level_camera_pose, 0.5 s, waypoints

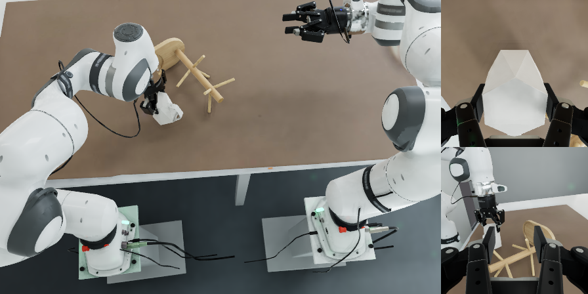R 180 823 685, -100 1 -7, -7 12 99, 47. L -216 1009 530, 3 100 -2, 29 1 96, 66. Camera 1138, -1 94 35, 100 2 0
R545706421400501493493512599047 L446752382503600498529501596066

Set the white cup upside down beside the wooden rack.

R545706421400501493493511599046 L443762382500600500527500596025
